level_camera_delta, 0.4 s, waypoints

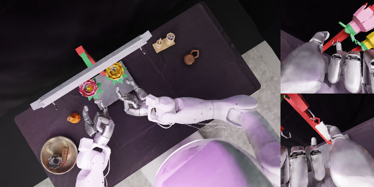R -74 866 105, -57 -21 80, 82 -18 54, 40, tips -54 -69 197, -50 -118 197, -27 -77 97, -7 -80 91, 11 -88 81. L -195 803 17, -49 -21 85, 87 0 50, 33, tips -50 74 194, -48 115 194, -27 77 97, -6 80 92, 12 87 83. Camera 1045, 0 100 8, 100 0 0

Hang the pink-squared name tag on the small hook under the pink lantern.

R511501492551480501502i500501500m500500500 L500500500500500500503t500500500i500500500r500500500
